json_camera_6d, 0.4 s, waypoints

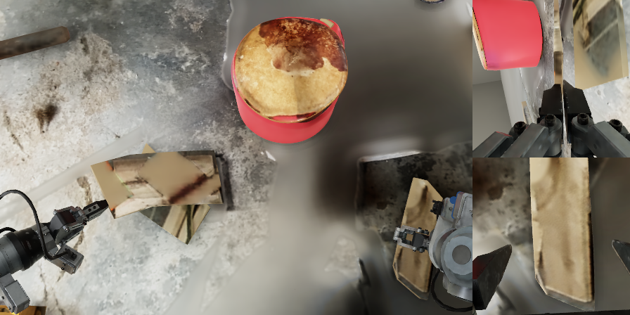R 352 156 1137, 5 6 100, 97 25 -6, 92. L -232 82 1108, 73 -41 54, -33 49 81, 2. Camera 1199, 0 -26 -97
{"right": {"position": [0.352, 0.156, 1.137], "rotation": [0.257, -0.965, 0.042, 0.965, 0.254, -0.063], "gripper": 0.092}, "left": {"position": [-0.232, 0.082, 1.108], "rotation": [0.597, 0.770, -0.225, -0.326, 0.489, 0.809], "gripper": 0.002}}

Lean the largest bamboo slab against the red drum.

{"right": {"position": [0.352, 0.156, 1.137], "rotation": [0.257, -0.966, 0.041, 0.965, 0.254, -0.064], "gripper": 0.094}, "left": {"position": [-0.227, -0.076, 1.135], "rotation": [0.877, 0.400, -0.266, -0.044, 0.618, 0.785], "gripper": 0.000}}
